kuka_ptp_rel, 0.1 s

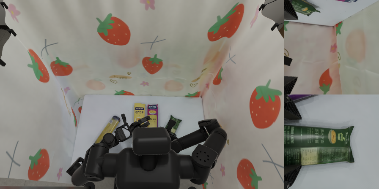R joints -64 -39 130 -123 -107 -53 -82, 311 -177 14, 44 -23 -87, -46 -89 0, 91. L joints 10 33 -26 -111 107 28 -9, 351 -32 179, 50 -86 0, -1 0 100, 108. Camera -83 27 1333, 48 1 -88, 4 -100 1

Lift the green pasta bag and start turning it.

R: PTP_REL {A1 -1.13, A2 0.72, A3 1.53, A4 -0.18, A5 -0.73, A6 -1.13, A7 0.49}
R: GRIP(57.6)
L: GRIP(107.6)
